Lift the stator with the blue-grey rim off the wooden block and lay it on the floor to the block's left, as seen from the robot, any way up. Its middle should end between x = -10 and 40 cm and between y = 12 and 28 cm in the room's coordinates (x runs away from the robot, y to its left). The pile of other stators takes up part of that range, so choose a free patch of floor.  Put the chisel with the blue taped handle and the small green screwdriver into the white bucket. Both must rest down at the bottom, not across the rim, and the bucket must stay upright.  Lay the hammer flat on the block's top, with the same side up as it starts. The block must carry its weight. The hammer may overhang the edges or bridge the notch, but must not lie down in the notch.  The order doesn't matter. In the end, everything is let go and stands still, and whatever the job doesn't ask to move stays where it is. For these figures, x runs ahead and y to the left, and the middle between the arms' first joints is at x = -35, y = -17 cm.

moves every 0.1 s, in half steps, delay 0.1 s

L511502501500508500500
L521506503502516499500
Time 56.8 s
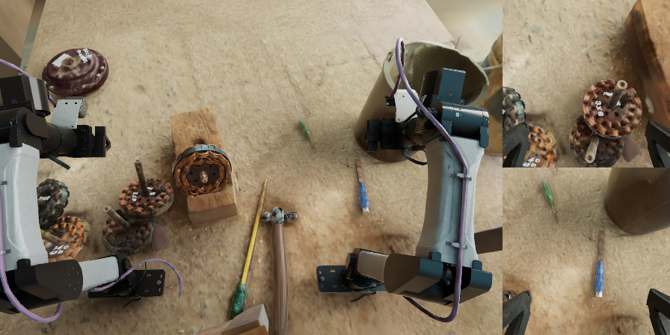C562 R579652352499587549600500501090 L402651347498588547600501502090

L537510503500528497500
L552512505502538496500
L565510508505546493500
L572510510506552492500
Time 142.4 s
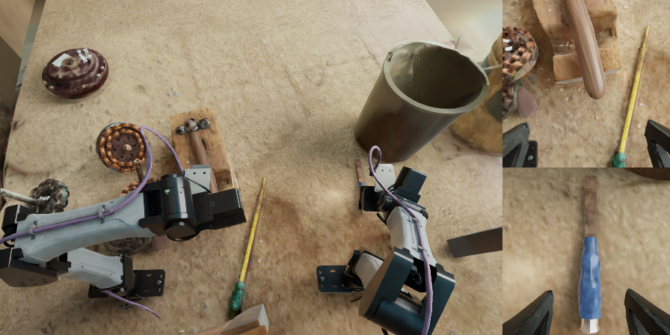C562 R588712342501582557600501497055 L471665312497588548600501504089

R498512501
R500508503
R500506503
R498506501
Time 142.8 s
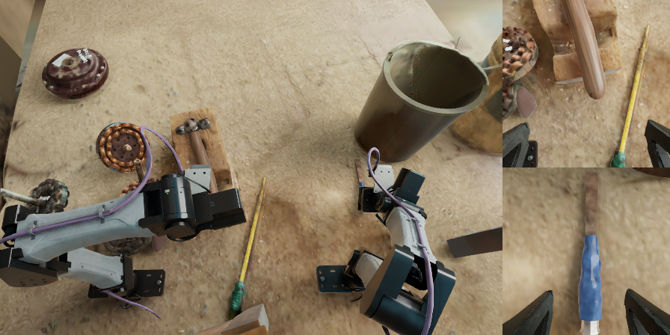C562 R588713342502582557600500497055 L471665312497588548600501504089

R498508501
R498508501
R498508501
R497508500
R497508500
R499506498
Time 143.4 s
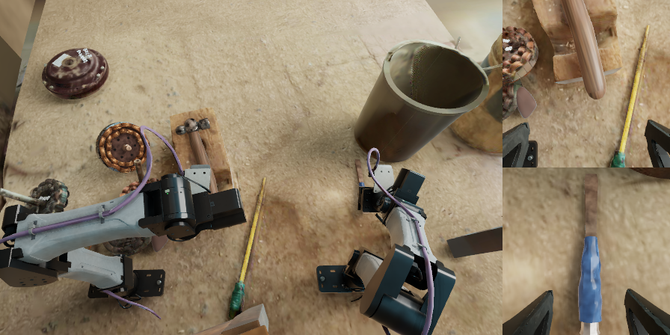C562 R588714342501582557600500497055 L471665312497588548600501504089

hold
hold
R504524507
R506546516503504500500
R507566520
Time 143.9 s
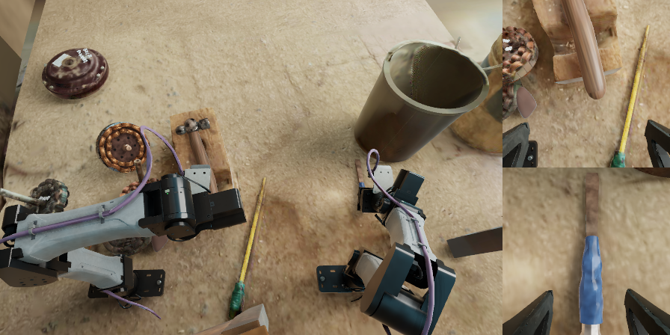C562 R588717342500582557600501497055 L471665312497588548600501504089

R509566529506506498500
R513544534512506495500
R514524538513506494500
R515508532513506494495
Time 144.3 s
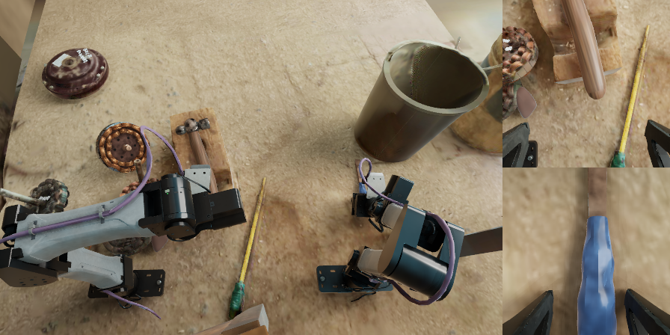C562 R588728344500583556600502497055 L471665312497588548600501504089

R507514518507506496495
R504518507502506499490
R500522500500506500493
R499522493496504501460
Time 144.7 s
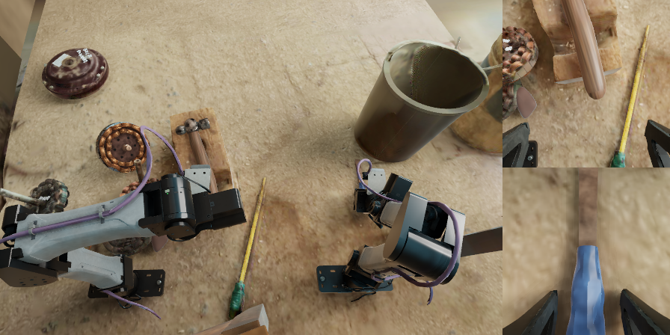C562 R589728349502579561600500497045 L471665312497588548600501504089

R498522486494504502460
R496522480491506502472
R496522477489506502476
R496524477489506502476
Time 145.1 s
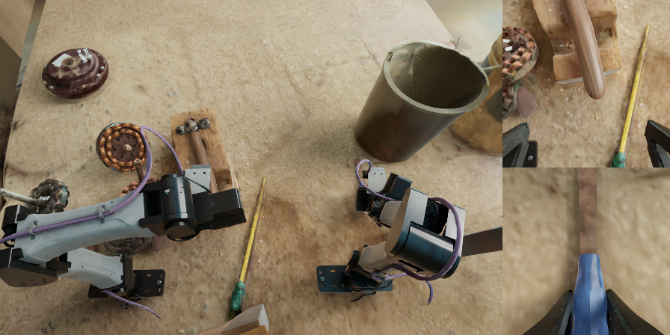C562 R589728350502578563600500497025 L471665312497588548600501504089

R496524477489506502476
R495500475489504502490
R494476471487504503490
R495436467489504502490
